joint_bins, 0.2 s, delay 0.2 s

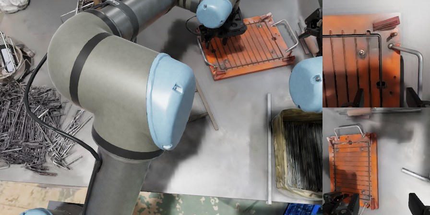R joints -77 -75 -121 -51 88 86, 480 -320 265, 38 3 -93, -89 -27 -37, 70. L joints -112 -134 -68 -67 90 141, 656 -125 63, -1 1 -100, -30 95 1, 60. Camera 64 -12 775, 41 8 -91, 9 -99 -4

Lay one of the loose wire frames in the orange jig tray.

128 128 128 128 128 128 205 134 137 126 122 128 134 174
